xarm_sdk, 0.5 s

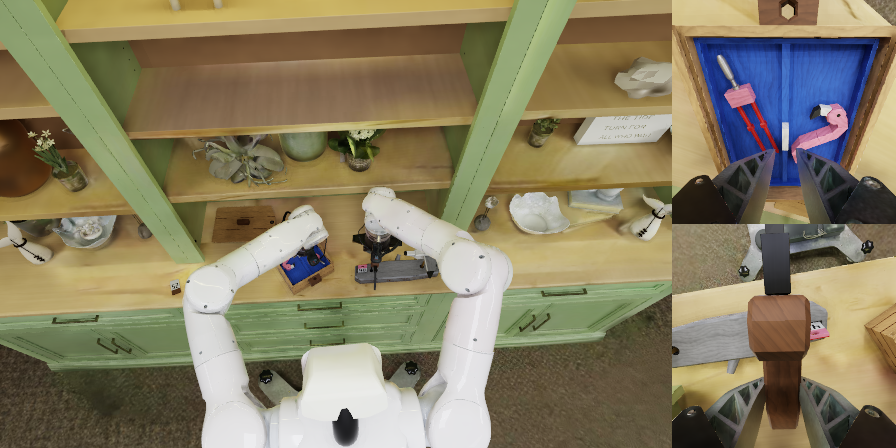R 529 -139 141, 13 -3 -99, 18 98 0, 26. L 572 112 101, 29 16 -94, -48 88 0, 18. Camera -85 4 1265, 54 -2 -84, -7 -100 -2
right.set_servo_cartesian([528.9, -138.5, 141.4, -179.8, 7.3, 169.9])
right.set_gripper_position(255)
left.set_servo_cartesian([571.9, 111.5, 100.8, -180.0, 19.5, -151.3])
left.set_gripper_position(174)

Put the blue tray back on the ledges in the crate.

right.set_servo_cartesian([525.4, -140.8, 138.3, -179.7, 6.7, 162.2])
right.set_gripper_position(0)
left.set_servo_cartesian([571.9, 111.7, 100.5, -180.0, 19.5, -151.3])
left.set_gripper_position(183)
